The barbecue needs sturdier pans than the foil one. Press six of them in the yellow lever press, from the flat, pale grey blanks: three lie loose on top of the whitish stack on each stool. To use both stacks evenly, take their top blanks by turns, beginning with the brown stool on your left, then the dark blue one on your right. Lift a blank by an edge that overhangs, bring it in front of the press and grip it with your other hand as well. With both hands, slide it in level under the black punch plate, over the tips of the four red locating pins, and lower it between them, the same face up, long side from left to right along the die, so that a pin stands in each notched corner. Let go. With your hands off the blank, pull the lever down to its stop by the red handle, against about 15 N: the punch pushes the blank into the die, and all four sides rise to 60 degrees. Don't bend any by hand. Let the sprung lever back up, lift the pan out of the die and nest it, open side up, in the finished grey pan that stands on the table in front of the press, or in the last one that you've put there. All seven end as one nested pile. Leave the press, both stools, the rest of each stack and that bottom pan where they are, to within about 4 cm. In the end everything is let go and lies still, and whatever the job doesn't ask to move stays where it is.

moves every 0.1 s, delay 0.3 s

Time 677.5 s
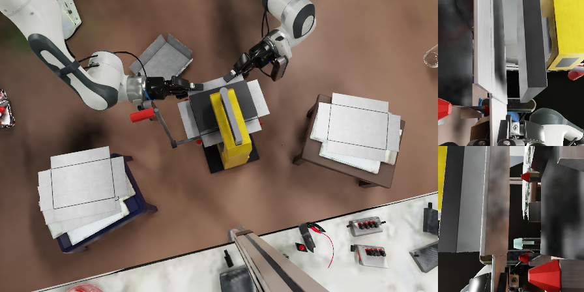C578 R486718347600498501502600498003e363625391 L505718353421498438499400504003e582617451

R502502500 L501504500
R502500501
R502498502 L501499502
R501497502 L500498502
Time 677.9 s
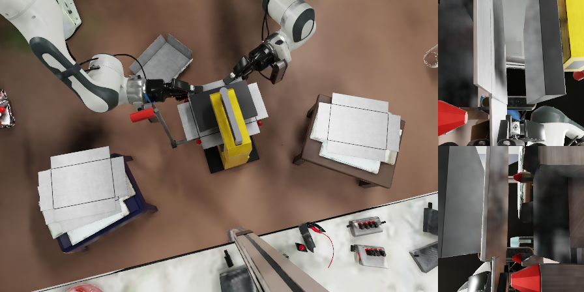C578 R486721346600499502501600499003e363626390 L505720352421499439499400503003e582618449

R501497502 L500498502
R501497502 L499498502
R501497502 L499498502
R501497502 L499498502
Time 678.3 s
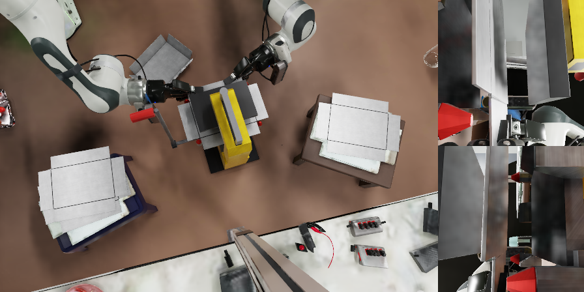C578 R486721346600500502500600499003e364626390 L505721351420499439499400503003e582619449

R501497502 L499498502
R501497502 L499498502
R501497502 L499498502
R501497502 L499498502
R500497502 L499498502
R500497502 L499498502
R500498502 L499499502
R500498502 L499499502
hold
L498500501
L498500501
L498501500
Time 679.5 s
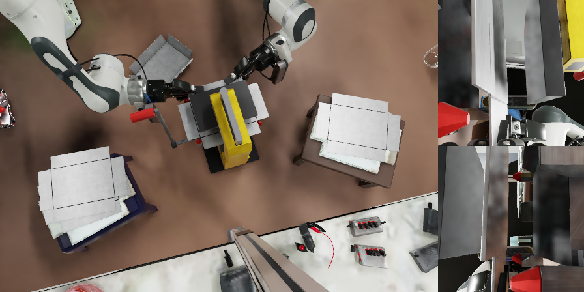C578 R487721346600500503500600499003e364626390 L505720352420499439499400504003e582618449

R499503501 L498504501
R499507501 L498507501
R499511501 L498511501
R499515500 L498515500
R499517498 L498517498
R499517497 L498517497
R500517496 L499517496
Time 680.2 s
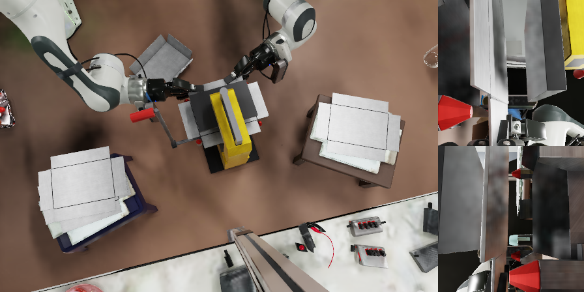C578 R487721347600500503500600499003e364626390 L505721353420499440499400504003e582618449

R500517495 L499517495
R500517494 L499517493
R500517493 L499517494
R500516494 L499515494
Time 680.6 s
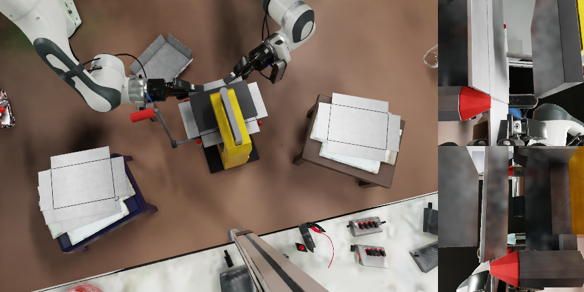C578 R486724348600501503499600500003e365626389 L505723354420499440499400503003e582619447

R501514494 L500514495
R501513495 L500513495
R501512495 L500512496
R501512495 L499511496
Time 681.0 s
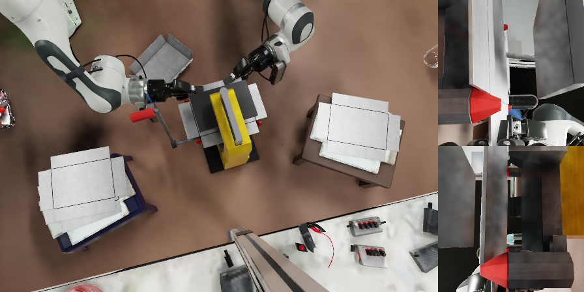C578 R486725348600501503499600500003e365627389 L505725353420498440499400504003e582620446

R501511495 L499510496
R500508496 L499508497
R500506498 L499506498
R500505498 L499506498
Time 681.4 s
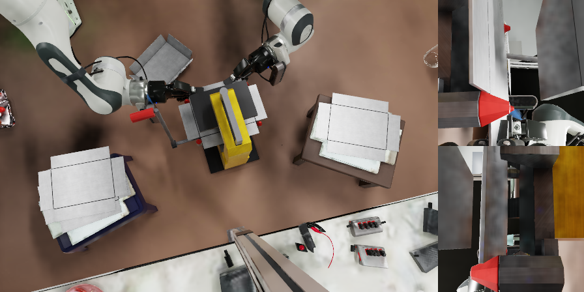C578 R486726347600500503500600499003e365628388 L505726353421498439499400505003e582621445

R500505498 L499506498
R500505498 L499506498
R500500498499501502538 L499501498501500500539
R500495498499501502538 L499497498501500500539
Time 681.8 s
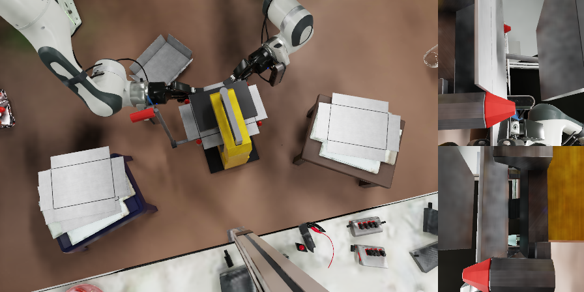C578 R486727347600498503502600499003e366629387 L505726353421497439499400505003e582622444

R500495498500501502536 L500497498501500500536
R499496497500501502527 L502495497501500500527
R494496499500501502519 L503495501501499500519
R490497501500501502510 L503495505501499500510
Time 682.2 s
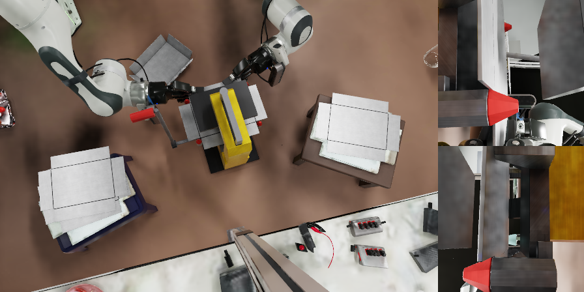C578 R487727347600498503502600499018e366629387 L504727353420497440500400505019e582622444

R480496507 L502495516
R469495513 L502494526502500499500
R455486513504502503510 L508489533503502495500
R444475510507502504510 L514482536505505492500
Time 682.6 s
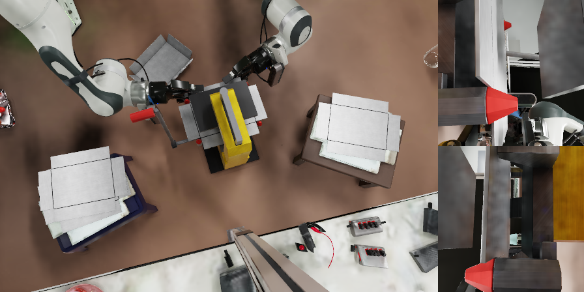C578 R487726348600498504502600498042e366629387 L504727353420497440500400505042e582622444

R436458499514502506507 L525473531508510484500
R432445490520502508500 L534467527512516478500
R429434483524503510500 L544462517516519474500
R427431480527503512500 L551459511517519471500
